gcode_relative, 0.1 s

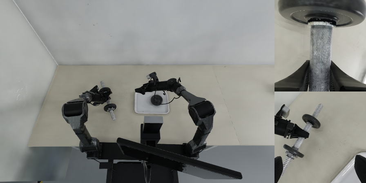R 366 8 202, 23 82 -53, 67 -53 -52, 100. L 356 255 59, 39 -36 -85, 37 -78 50, 24. Camera -160 38 1046, 51 0 -86, 0 -100 1

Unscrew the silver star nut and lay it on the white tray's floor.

T1 G91 G1 X-0.4 Y-0.7 Z-0.4 A-0.1 B-0.4 C0.1 S99.6
T2 G91 G1 X3.6 Y-1.6 Z5.8 A-0.4 B-0.5 C0.4 S0.0
